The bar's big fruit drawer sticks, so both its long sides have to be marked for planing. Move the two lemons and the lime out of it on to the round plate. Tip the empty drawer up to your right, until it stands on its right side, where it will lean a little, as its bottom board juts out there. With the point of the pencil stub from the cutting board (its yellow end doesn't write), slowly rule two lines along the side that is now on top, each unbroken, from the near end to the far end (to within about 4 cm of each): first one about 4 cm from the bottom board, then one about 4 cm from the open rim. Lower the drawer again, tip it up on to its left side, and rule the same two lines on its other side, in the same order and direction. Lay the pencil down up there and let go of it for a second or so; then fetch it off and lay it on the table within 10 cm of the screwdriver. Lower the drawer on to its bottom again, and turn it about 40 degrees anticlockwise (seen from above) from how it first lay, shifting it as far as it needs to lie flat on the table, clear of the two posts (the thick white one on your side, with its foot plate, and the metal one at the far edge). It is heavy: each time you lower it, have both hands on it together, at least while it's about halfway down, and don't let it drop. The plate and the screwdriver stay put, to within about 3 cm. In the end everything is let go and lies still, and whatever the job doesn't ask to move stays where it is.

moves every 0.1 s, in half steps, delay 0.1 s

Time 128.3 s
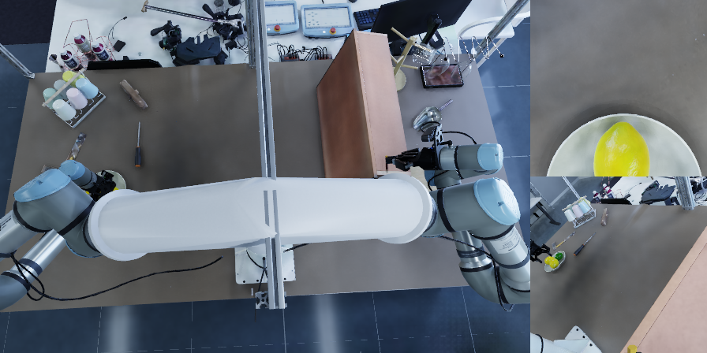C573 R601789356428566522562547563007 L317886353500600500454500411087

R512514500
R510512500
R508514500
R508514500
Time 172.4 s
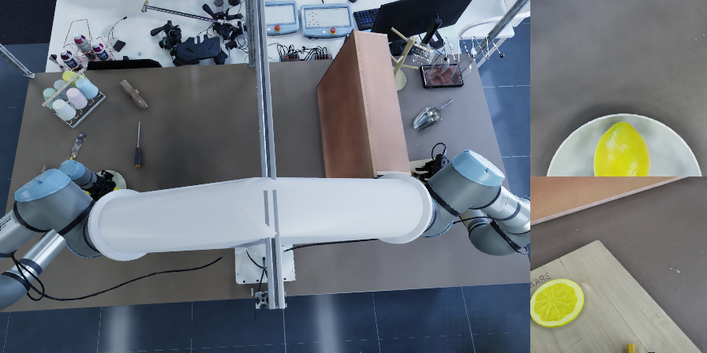C573 R673901383445579528546500589030 L317886353500600500454500411087

hold
hold
hold
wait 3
R500488498500500500519
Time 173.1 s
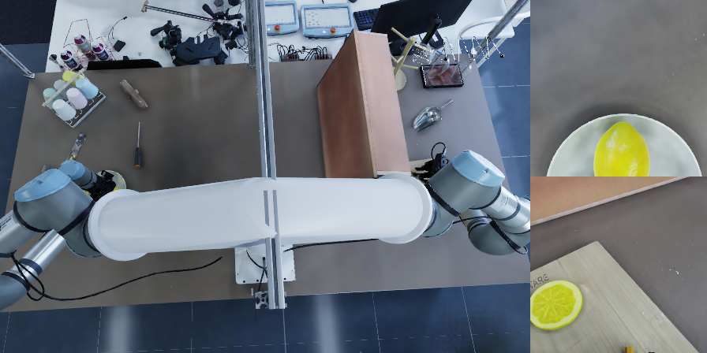C573 R673901383445579528546500589029 L317886353500600500454500411087

R500476498500500500519
R500464498500500500519
R502462496500500500519
R502458496500500500506
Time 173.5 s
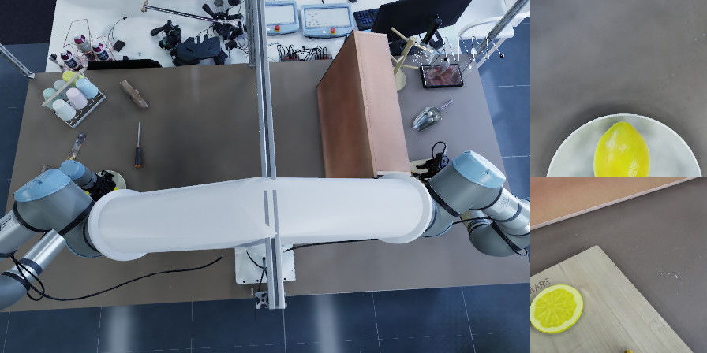C573 R673899383445579528546500589045 L317886353500600500454500411087

R502456496
R502454496
R502456498
R502468498
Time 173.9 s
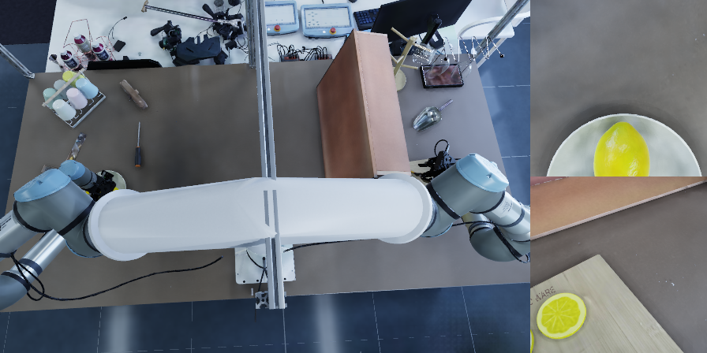C573 R673893383445578528545500589048 L317886353500600500454500411087

R502478498
R502488496
R502494496
R502498496
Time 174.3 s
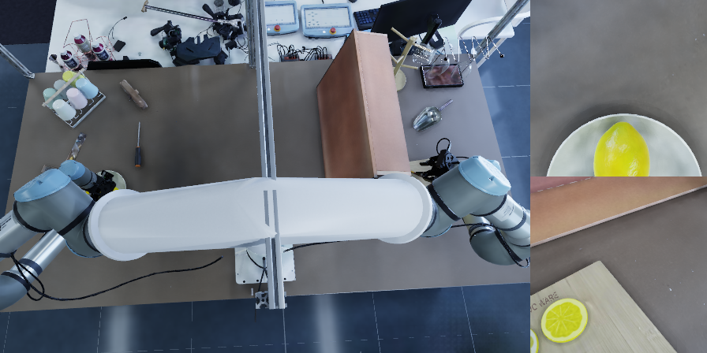C573 R673891383445578528546500589048 L317886353500600500454500411087

hold
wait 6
L516496504
L564486514506500494500
L634470523512500488500
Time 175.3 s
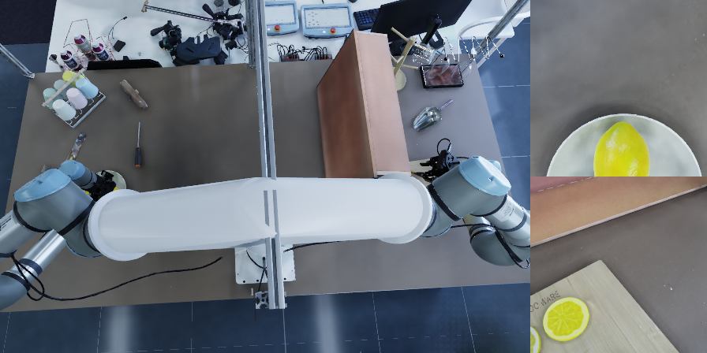C573 R673890383445579528546500589048 L318886353500600500454500411087

L712448527518500478500
L778424520520498468500
L734434511516498472500
L756418497516496466500
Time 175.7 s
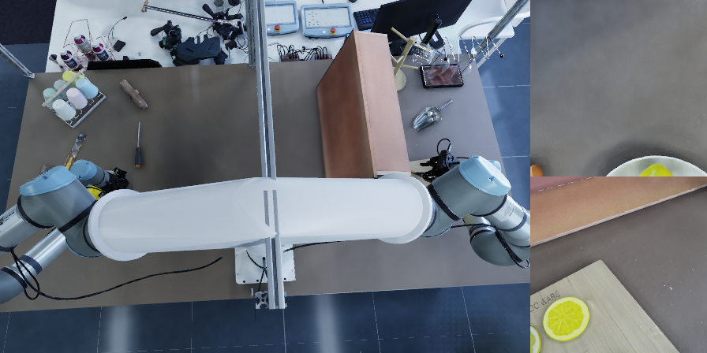C573 R673890383445579528546500589048 L343879356509599507455511411087

L756406481512494462500
L702422481510496470500
L690420475506494468500
L648432477504496474500
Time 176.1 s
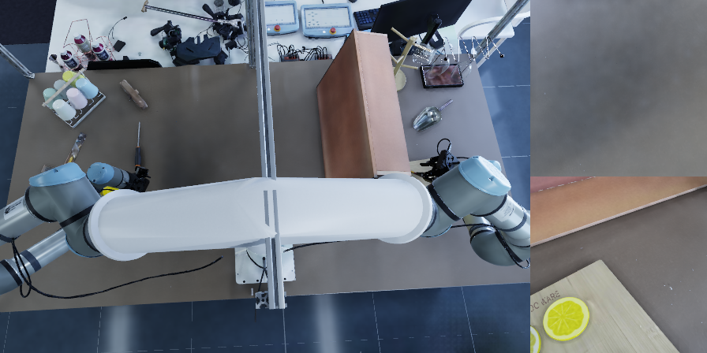C573 R673890383445579528546500589048 L368871355520597512458520411087

L604450483502496480500
L568468488502498488500
L538482492500498492500
L520490496
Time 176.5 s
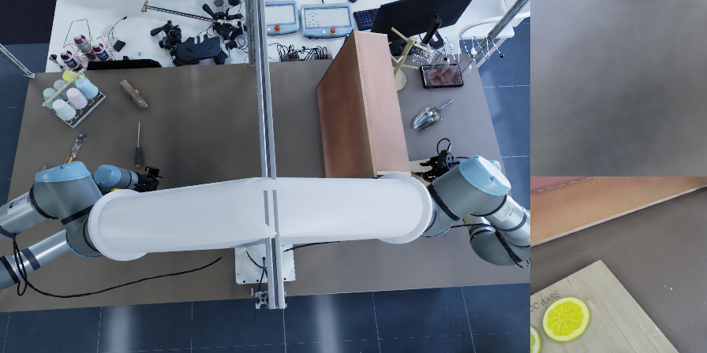C573 R673890383445579528546500589048 L382865352529595514461524411087

L510494498
L506496500
L504498500
hold
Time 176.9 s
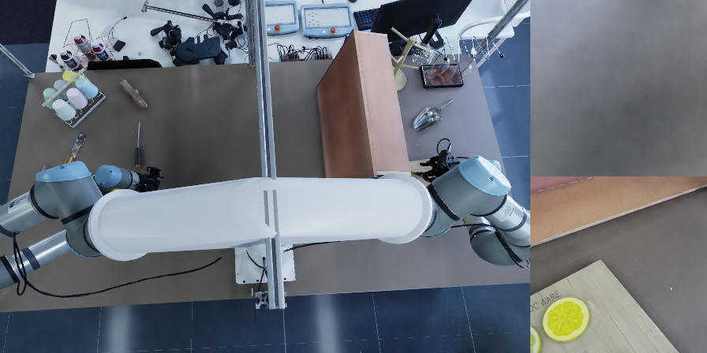C573 R673890383445579528546500589048 L383864352530594514462525411087

hold
L508502504
L534506512500498494500
L574512522500496486500
L624516535500494476500
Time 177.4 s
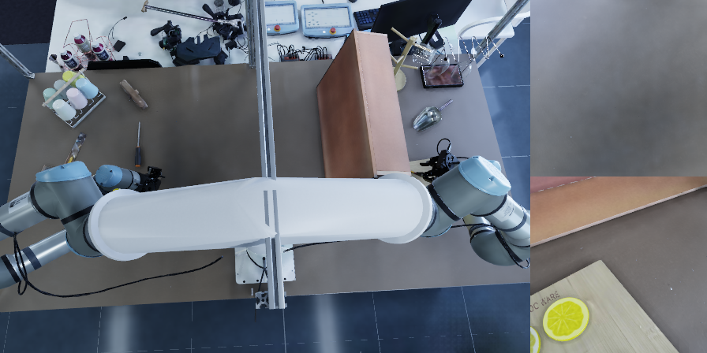C573 R673890383445579528546500589048 L385864353531594514463525411087

L680516547498492464500
L736510553496490454500
L786498554492488444500
L734494539492490454500
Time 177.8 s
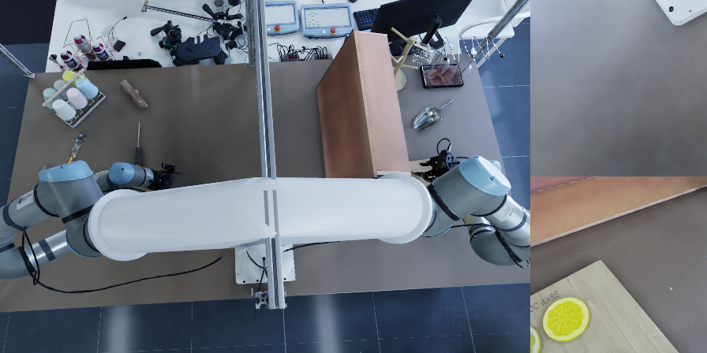C573 R673890383445579528546500589048 L405865358543589515469530410087

L766478533488490450500
L798456524482490444500
L742460515486492456500
L780434508480492448500
